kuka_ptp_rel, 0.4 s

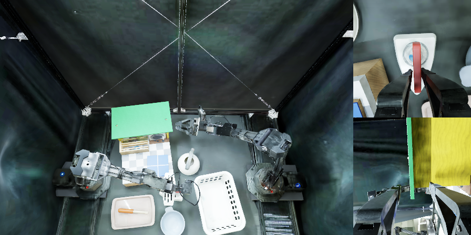R joints -42 17 31 138 55 -62, 247 9 205, 13 99 -2, -1 -2 -100, 41. L joints -8 17 12 3 49 -11, -62 33 66, 0 -21 -98, -100 0 0, 11. Camera -218 11 1244, 44 0 -90, 2 -100 0

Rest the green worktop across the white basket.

R: GRIP(40.2)
L: PTP_REL {A1 -0.02, A2 0.09, A3 -0.03, A4 0.05, A5 -0.07, A6 0.06}
L: GRIP(35.8)
